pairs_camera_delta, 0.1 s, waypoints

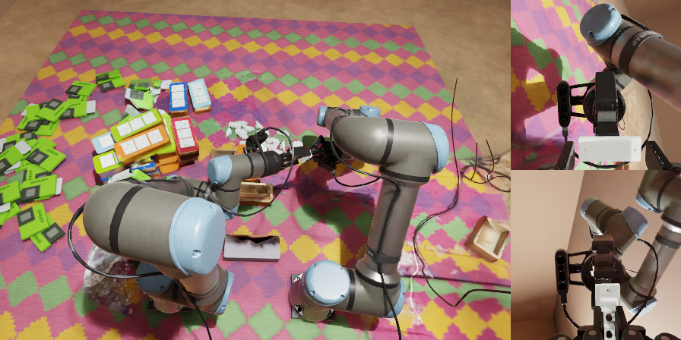R 180 -45 985, -83 16 -53, 33 91 -24, 12. L 152 -42 968, 83 -16 53, 45 -37 -81, 65. Camera 1062, 2 -55 -84

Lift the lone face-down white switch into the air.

R: position x=+0 y=-1 z=+0 rotation rx=-0.1 ry=+0.0 rz=+0.1 grip=-12 | L: position x=+3 y=-1 z=+3 rotation rx=-0.4 ry=+0.1 rz=-0.1 grip=-1
